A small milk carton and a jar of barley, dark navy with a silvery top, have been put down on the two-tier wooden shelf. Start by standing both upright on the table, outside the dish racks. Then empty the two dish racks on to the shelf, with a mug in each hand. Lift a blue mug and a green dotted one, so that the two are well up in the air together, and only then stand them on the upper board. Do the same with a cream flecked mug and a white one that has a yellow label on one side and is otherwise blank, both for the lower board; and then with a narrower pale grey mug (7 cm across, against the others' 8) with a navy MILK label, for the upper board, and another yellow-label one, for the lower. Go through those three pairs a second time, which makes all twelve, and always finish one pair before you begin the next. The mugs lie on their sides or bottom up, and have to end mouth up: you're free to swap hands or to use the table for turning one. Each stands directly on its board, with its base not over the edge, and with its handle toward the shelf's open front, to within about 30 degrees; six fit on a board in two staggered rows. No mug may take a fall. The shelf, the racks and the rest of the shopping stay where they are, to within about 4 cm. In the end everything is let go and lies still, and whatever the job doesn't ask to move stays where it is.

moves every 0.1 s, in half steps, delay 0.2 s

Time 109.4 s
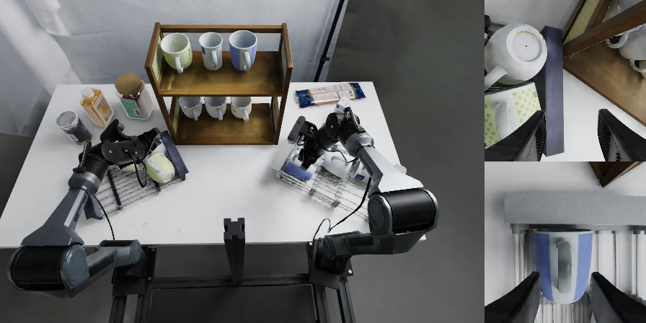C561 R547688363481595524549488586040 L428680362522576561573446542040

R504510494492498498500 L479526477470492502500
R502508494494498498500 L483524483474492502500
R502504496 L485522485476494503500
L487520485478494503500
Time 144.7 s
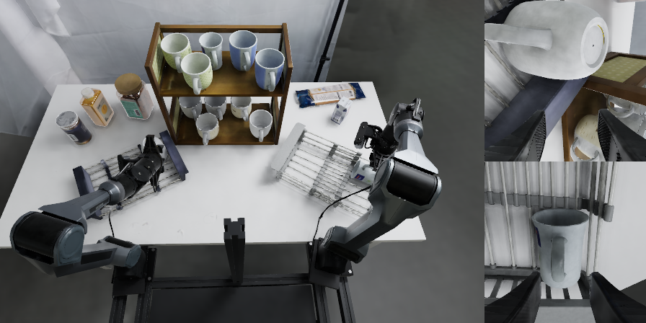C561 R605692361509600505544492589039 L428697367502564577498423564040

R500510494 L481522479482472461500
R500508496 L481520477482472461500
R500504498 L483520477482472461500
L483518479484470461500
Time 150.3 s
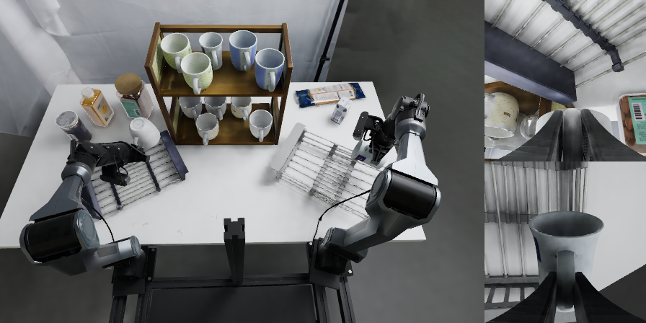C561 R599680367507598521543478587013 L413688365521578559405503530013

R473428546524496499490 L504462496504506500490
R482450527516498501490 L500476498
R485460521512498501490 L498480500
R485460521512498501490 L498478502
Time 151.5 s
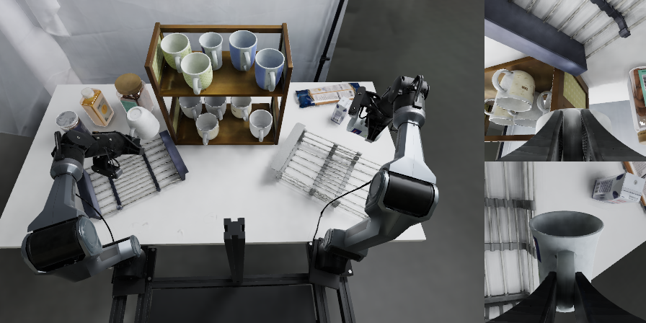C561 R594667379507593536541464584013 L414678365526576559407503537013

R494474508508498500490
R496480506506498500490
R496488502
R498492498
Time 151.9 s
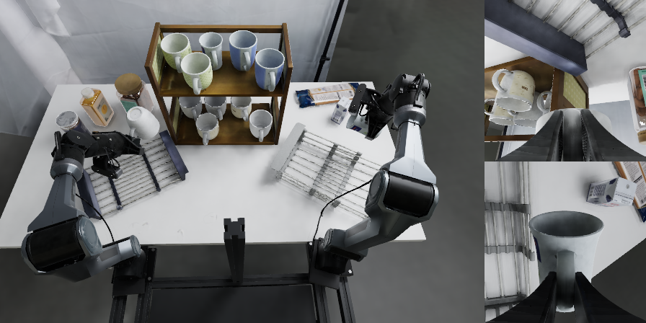C561 R593664380507592539541462583013 L414678365526576559407503537013

R500494498
hold
hold
hold
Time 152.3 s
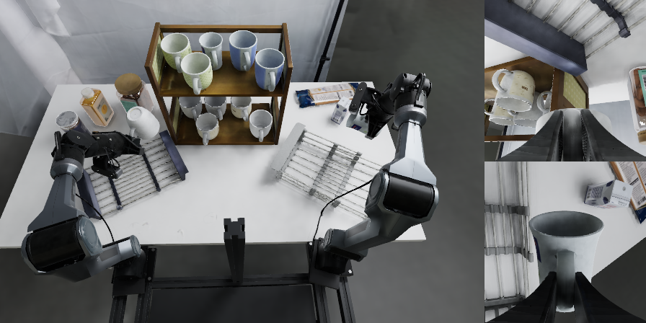C561 R593663380506592539541462583013 L414678365526576559407503537013

hold
L494506500504504506490
L488512501507506514490
L482524501510510527490
L476534503514512535490
L474538504518514541490
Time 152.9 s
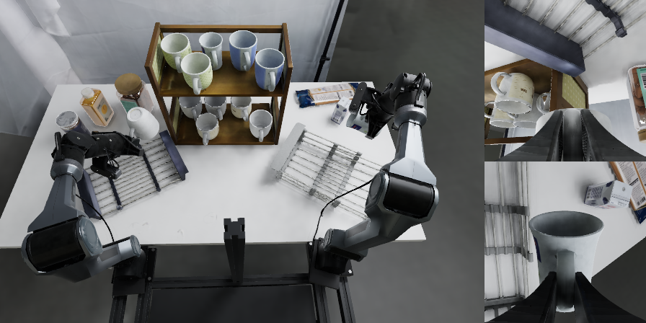C561 R593663380506592540541462583013 L413679365525576560408499539013

L476538505517516545490
L478534505517516545490
L480530507517516545490
L482526507517514545490
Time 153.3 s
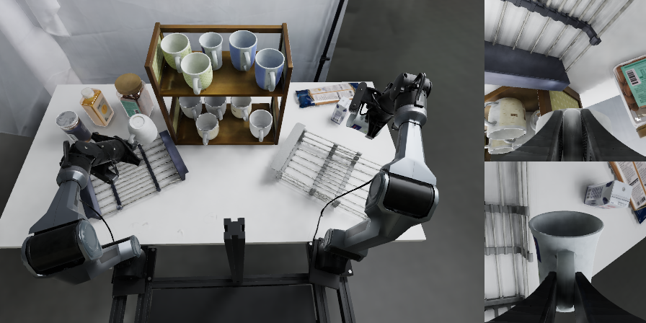C561 R593663380506592540541462583013 L409685365513575565414476545013

L482524507515514545490
L484522505513512545490
L484520505513512547490
L486518503511512547490
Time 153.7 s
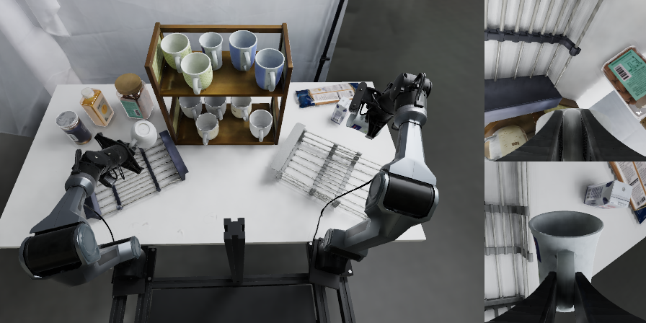C561 R593663380506592540541462583013 L406689366502571570428452550013

L486516503509512549490
L488512501505512548490
L490512501503512548490
L492512500501512550490
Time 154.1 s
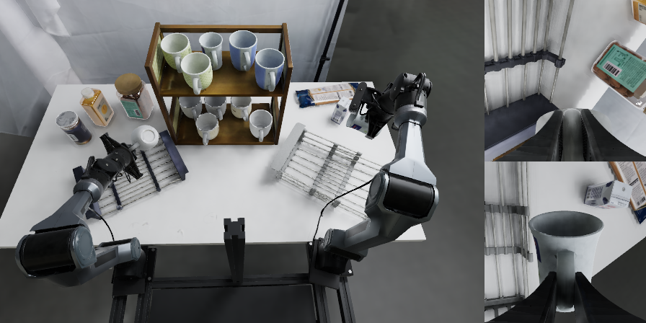C561 R593663380506592540541462583013 L405692367491566575447433552013

L492512498497512550490
L492510496495510550490
L492508496493510550490
L494508494491510550490
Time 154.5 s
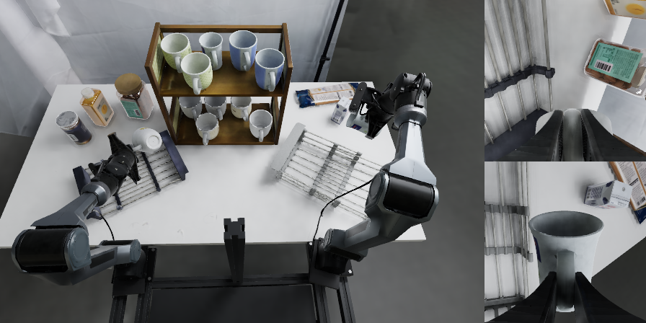C561 R593663380506592540541462583013 L404692367481560578471421554013

L494508492489510549490
L494506492487510549490
L495506490487510549490
L497504490485508549490
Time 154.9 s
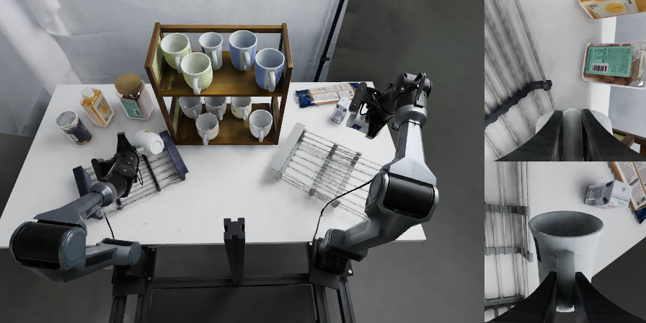C561 R593663380506592540541462583013 L404692367471556577495418558013

L497502490485508549490
L497502490483508549490
L497500490481508551490
L496498492481508551490
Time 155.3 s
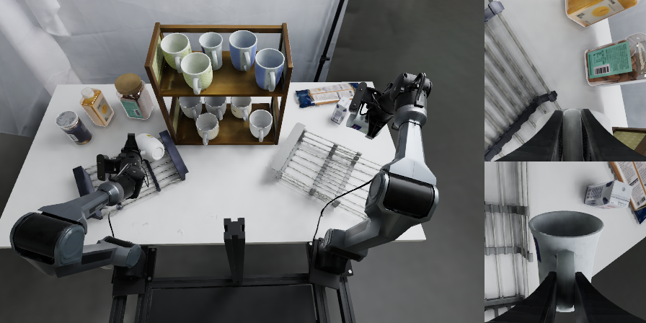C561 R593663380506592540541462583013 L405692366462553576519425563013

L498496492481508549490
L498494494481508549490
L498496494481506549490
L498504494479506549490
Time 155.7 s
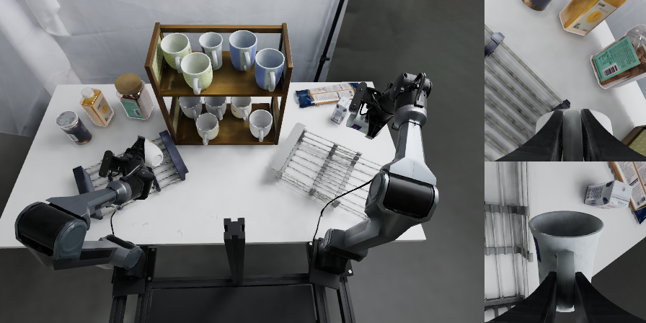C561 R593663380506592540541462583013 L405692364453551572540439569013

L498510494479504549490
L498518496482504541490
L498520498488502529490
L498518500493502522490
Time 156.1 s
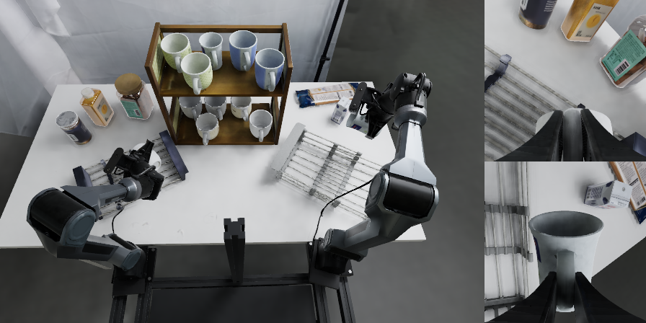C561 R593663380506592540541462583013 L405693363444547568555459573013

L498516500497500516490
L498514502499500512490
L498510502501502510490
L500512502500504508490
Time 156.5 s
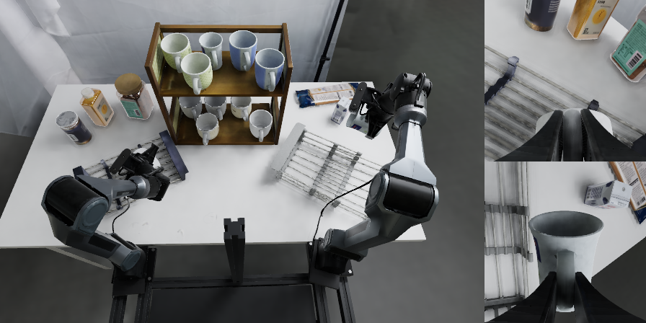C561 R593663380506592540541462583013 L405697362440546566558468575013

L500516500500504508490
L500516498498504508490
L500518496496504506490
L500516494494504506490
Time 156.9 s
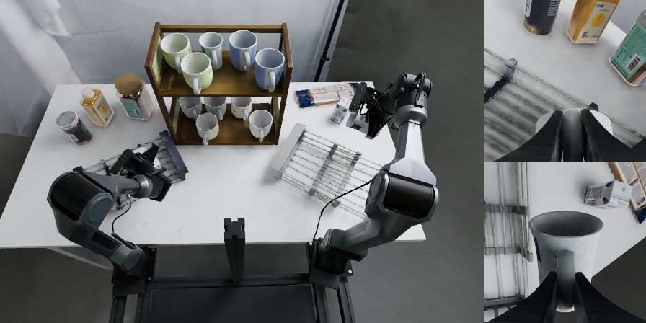C561 R593663380506592540541462583013 L405697363439543566558467575013

L500516494494504506490
L500516494494504506490
L500516494494504506490
L500516492494504504490
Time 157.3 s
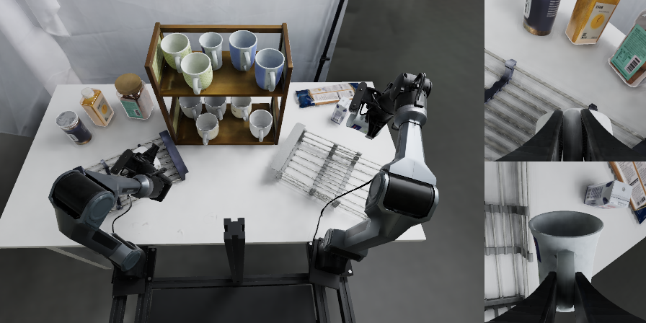C561 R593663380506592540541462583013 L405697363439543566558467575013

L498514492494502502490
L498514492494502502490
L498514494494502502490
L498514494494502502490
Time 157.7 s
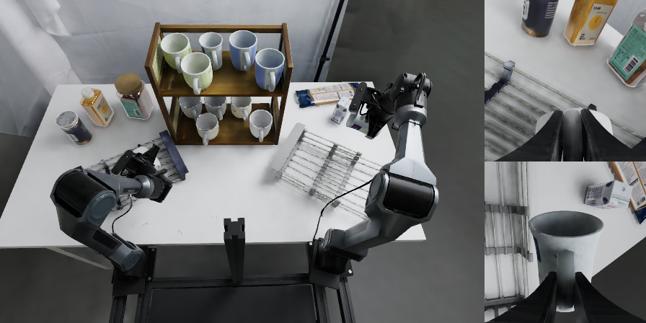C561 R593663380506592540541462583013 L405698363439542567559467574013

L500512494494500502490
L498512494494500502525
L498512494494500500525
L498512494494500500519
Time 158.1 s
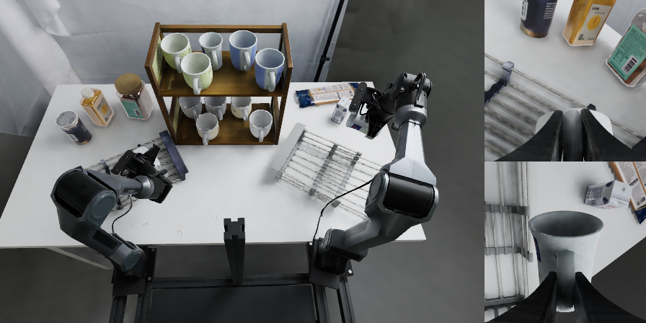C561 R593663380506592540541462583013 L405698363439541568560468573015

hold
L498494502
L498492502
L498492502
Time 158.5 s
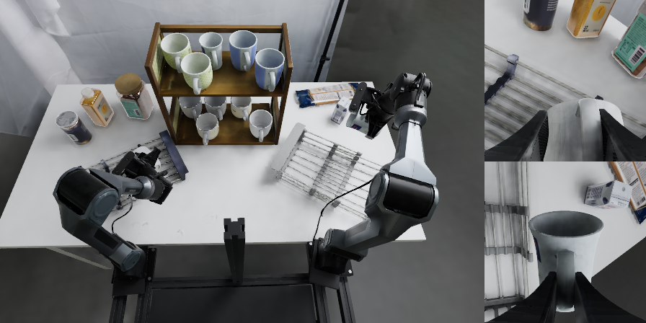C561 R593663380506592540541462583013 L405700362439544566561471574036

L498494506500504494500
L496494508501510488500
L493496512497518478500
L495500514496528474500
L497500514494532470500
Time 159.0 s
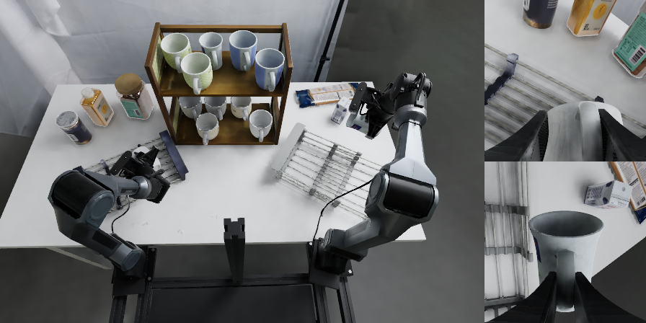C561 R593663380506592540541462583013 L404700363442547567560469574037

L501502512492534467500
L504500508490532465500
L508500504488532465500
L510498503486528465500
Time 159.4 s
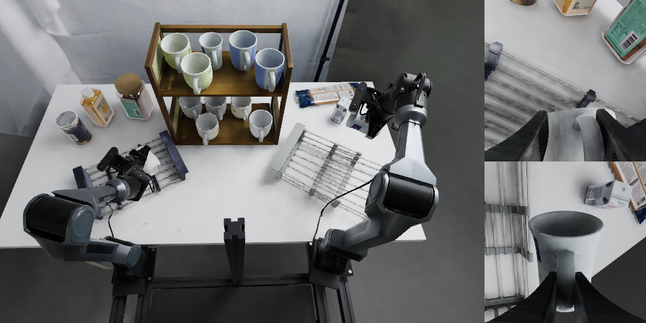C561 R593663380506592540541462583013 L402701364462558572563459566037

L512494505484526465500
L512490505480522465500
L512490503476522467500
L512490499472518468500
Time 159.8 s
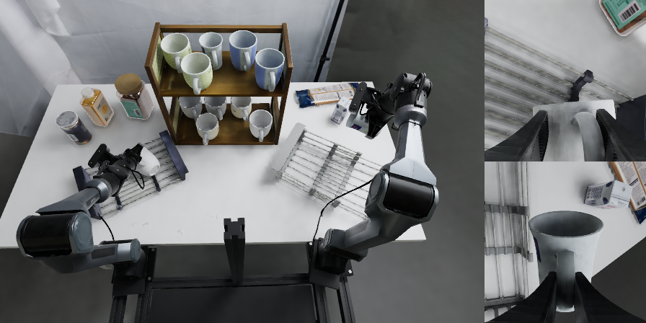C561 R593663380506592540541462583013 L403702364485571569562452562037

L512494493468518470500
L511496491464516472500
L511496489461514474500
L509494488459514476500
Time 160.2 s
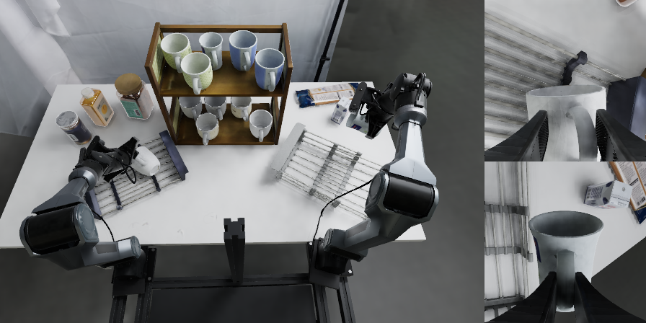C561 R593663380506592540541462583013 L405700364505581559559450564037

L509494485459514478500
L509494485459514480500
L509492483459514482500
L507492484463512486500
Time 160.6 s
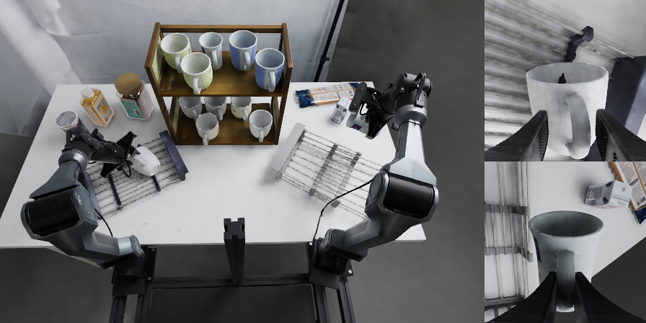C561 R593663380506592540541462583013 L406699363521589540558456569037

L505492486469510488500
L501496488480506493500
L498496492490502497500
L498498496
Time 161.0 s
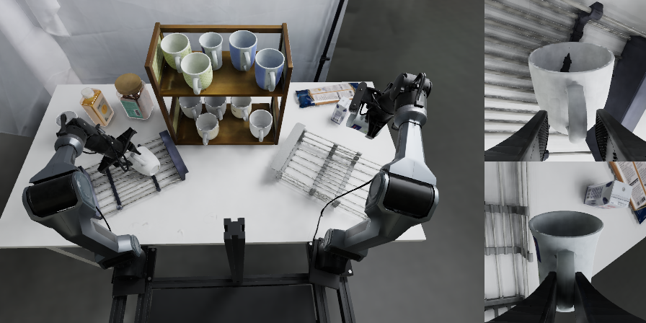C561 R593663380506592540541462583013 L407698362531593522559464572037

L496498498
L496496500
L496496500
hold
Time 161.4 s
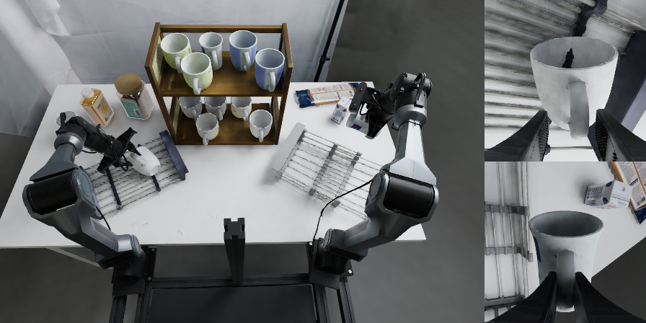C561 R593663380506592540541462583013 L408698361532593520559465573037

hold
hold
hold
L504506504498500500500
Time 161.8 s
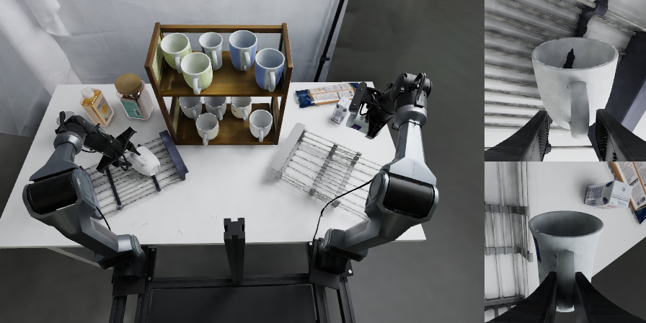C561 R593663380506592540541462583013 L407698361531593519559465573037

L505512510498498502500
L507514512
L507512514498498504500
L505508512
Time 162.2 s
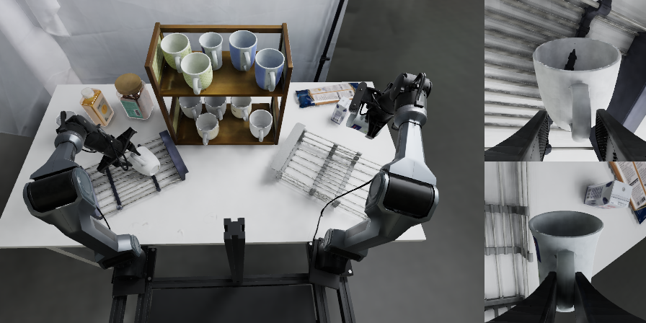C561 R593663380506592540541462583013 L407699361531593517559467574037

L501504510
L499502510504500502463
L499500510504500502463
L500500508504500502478
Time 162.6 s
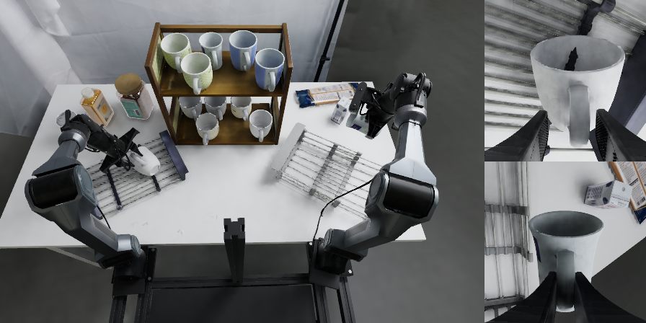C561 R593663380506592540541462583013 L408700362531594515558469575030

L500500508504500502489
L500500508504500502489
L500500508504500502489
L500480506506498502490
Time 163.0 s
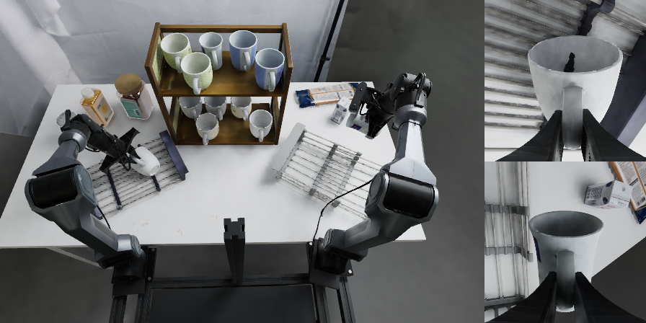C561 R593663380506592540541462583013 L408700362531594515558469575012

L500460504508496502490
L500424504516492505490
L502390504526490506490
L504360504536488508490
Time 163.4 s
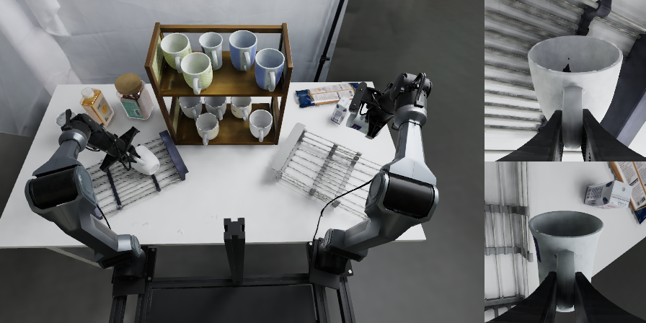C561 R593663380506592540541462583013 L408699363529594517558468575012

L506346500538486508490
L506342496541486510490
L504342494541486510490
L502364494537490510490
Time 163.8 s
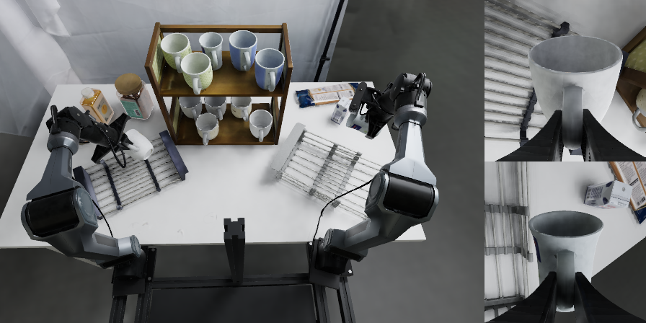C561 R593663380506592540541462583013 L408679365521591536555458572012

L502384494530492508490
L504426492518496505490
L504456492510498503490
L504474492506500500490
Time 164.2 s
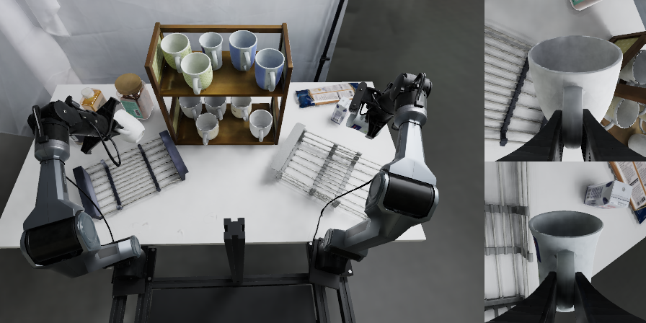C561 R593663380506592540541462583013 L407660365514584553553448567012

L504478494
L504478494
L504478494506500500490
L502480496
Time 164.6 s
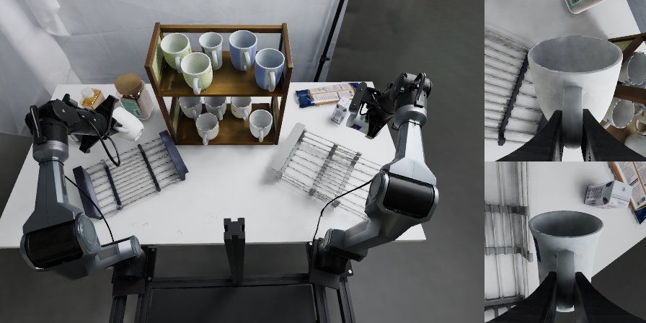C561 R593663380506592540541462583013 L407659365513583554553448567012

L502486498
L502494500
hold
hold
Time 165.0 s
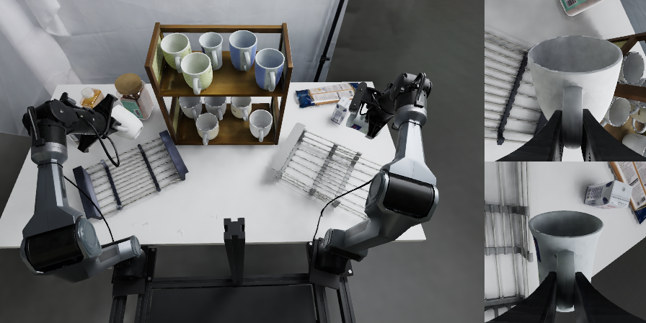C561 R593663380506592540541462583013 L408656364513582556553447566012

hold
R476490493504504502490 L518506497506506500490
R455480487510508505490 L534514494514512503490
R433472480514510509490 L551524491520516505490
R425470478515512511490 L558528493524520505490
R423468479515514511490 L560528496524520505490
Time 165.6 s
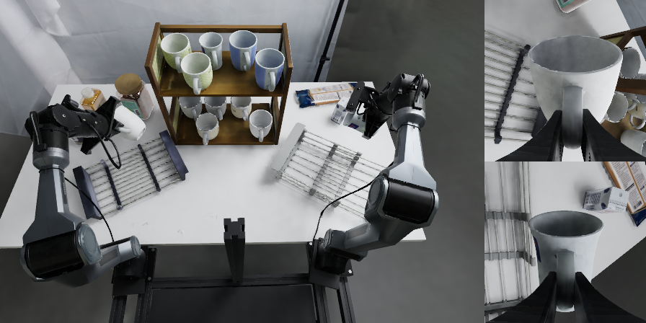C561 R588660379505590542543460581013 L411657363514580558555445562012

R447478487512510507490 L542520498520514505490
R449478487514510509490 L540518500520514505490
R445476485514512509490 L542520500522516507490
R431472480517514511490 L552524499526518508490
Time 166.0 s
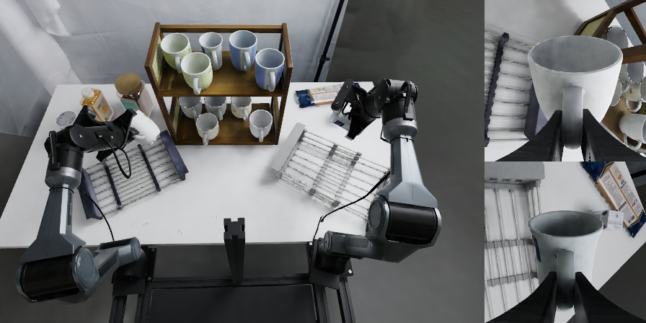C561 R577655375502587549550457575013 L420661361519574565562440550012

R449478487514510509490 L540518500520514505490
R449476487513510511490 L540518502520514505490
R443474485515510511490 L542518506524516507490
R431470480517512513490 L550522505527518510490
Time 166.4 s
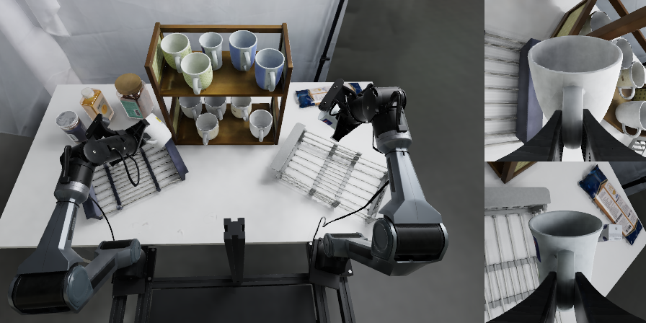C561 R566650372500583555556455569013 L428665360524567570567437538012

R451478487513510511490 L536516506522512507490
R451476489515510513490 L539516512521512509490
R445474487517510513490 L547516519525514510490
R437470484517512515490 L553520519527516512490
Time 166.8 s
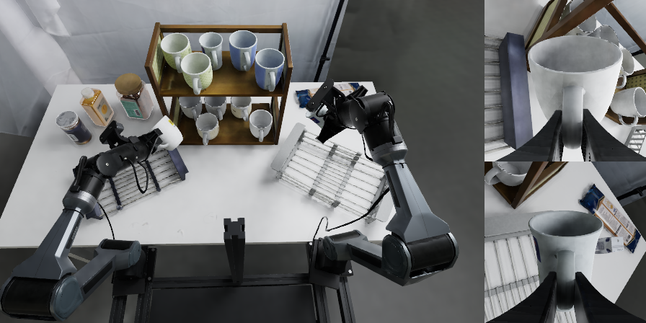C561 R556645368497579561562454563013 L436668359529560574572435524012

R431466486519512519490 L558526528529514516490
R431464486521512519490 L564530534529514520490
R439468488519512517490 L558526535527510520490
R440468490519512519490 L560522536529508524490
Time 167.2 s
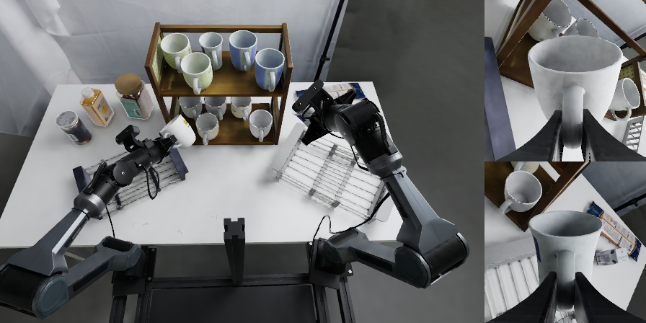C561 R545641364493574567569455556013 L446671362534551579577437508012

R438468492519512519490 L564520538530506528490
R438468496519512519490 L560522538528504528490
R432468504521514519490 L558524537526500530490
R425470512523514521490 L566520540526500530490
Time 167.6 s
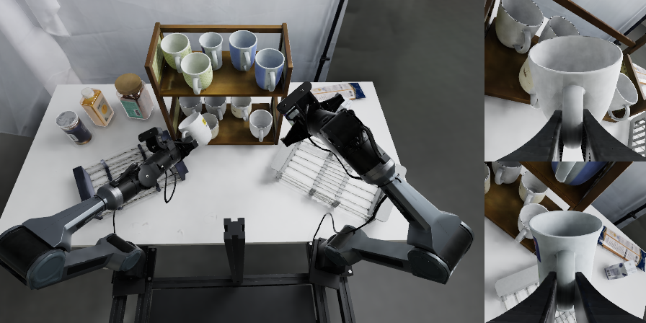C561 R534636361489566574577459549013 L457675367534544583583445495012

R427476516521514519490 L566512538526500530490
R424480526523514519490 L564512538528496530490
R418480535525516522490 L566512538528494532490
R420480537525516520490 L560512536526492530490
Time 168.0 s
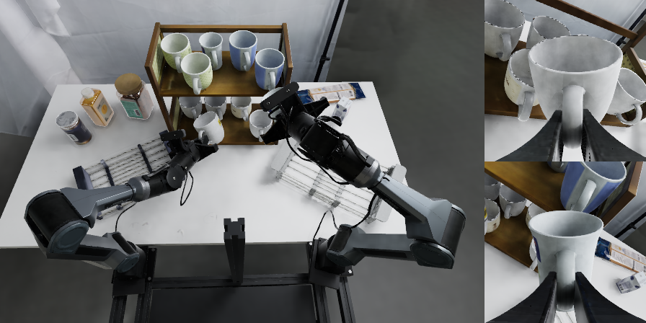C561 R523632361487558580585465539013 L468681372529540587590458489012

R419482545527514522490 L556518535526490532490
R419484551527514522490 L554524537526490532490
R425486552527514520490 L550524535524490531490
R426488558527514520490 L542530537522490529490
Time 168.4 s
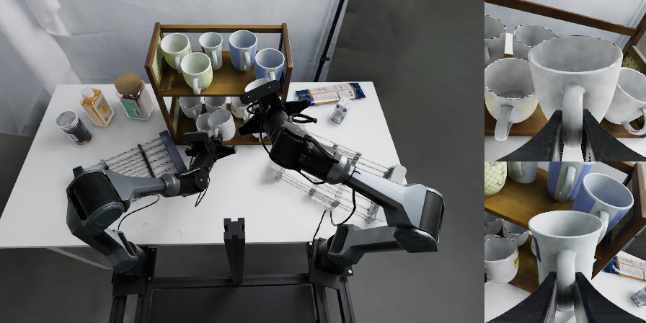C561 R511631366488548587592473527013 L478685378520534592596473489012

R428490562527514522490 L534534538520488527490
R434490560527512520490 L526534538519488525490
R440496567527512520490 L516534535517490521490
R444498573529514520490 L510532533515492519490
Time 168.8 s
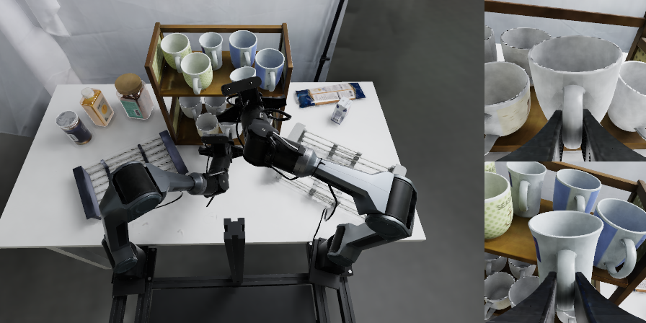C561 R500631374491537593597483517013 L485693384510529595599488494012

R458498564523512515490 L507522524513494515490
R470502560521510513490 L503518522511496513490
R481504557521508511490 L501516520511496511490
R489500545518508507490 L499508516510498509490
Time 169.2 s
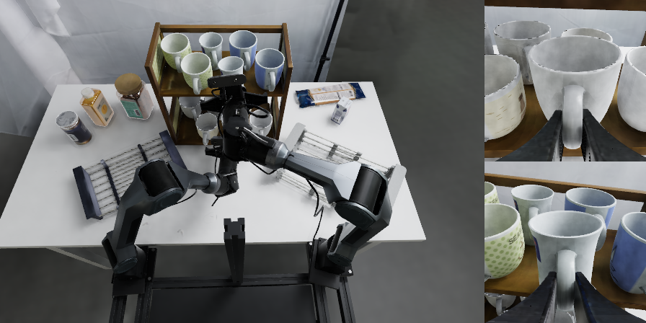C561 R491633384494527596599493509013 L488700388503527596600496498012

R494504540516506505490 L499508512510498509490
R496506536514506501490 L498508508510500507490
R498502528512504501490 L498504506510500507490
R501506520510504499490 L498504504508500506490
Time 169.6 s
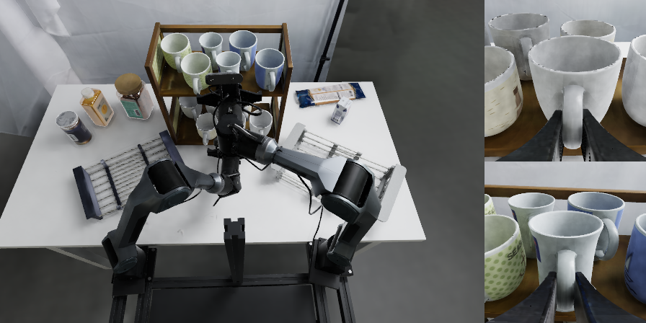C561 R488635390495521598600499505013 L488704390501526597600498499012

R501508514510504497490 L500508504508502506490
R501508510510502495490 L500508502506502506490
R502514508508502494490 L500510500506502504490
R502516508506502492490 L500514500504504504490
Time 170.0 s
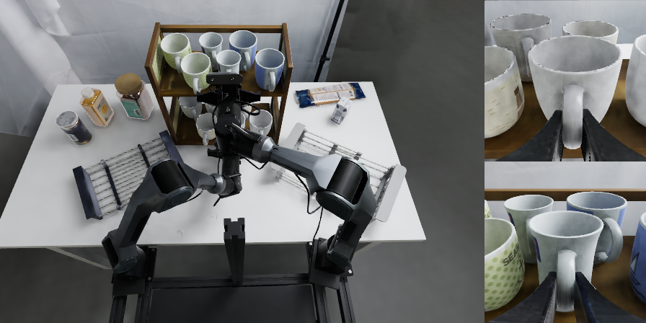C561 R488636392496519598600502504013 L488704390500524597600499500012

R502514506506502492490 L500516500504504506490
R502512506506502492490 L500518498502504508490
R504516506504502492490 L500518498500504508490
R502518506504502492490 L500518498500504506490
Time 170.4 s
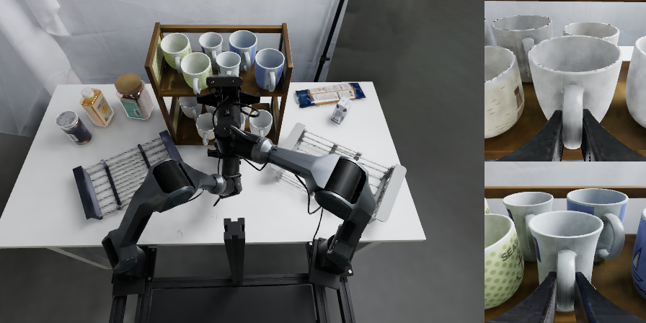C561 R488638393496518598600502504013 L488705391500523597600498501012

R502516506502502492490 L500518498500504506490
R502516506502502492490 L500518498500504506490
R502516506502502492490 L500518498500504508490
R502516506502502492490 L500518498500504508490
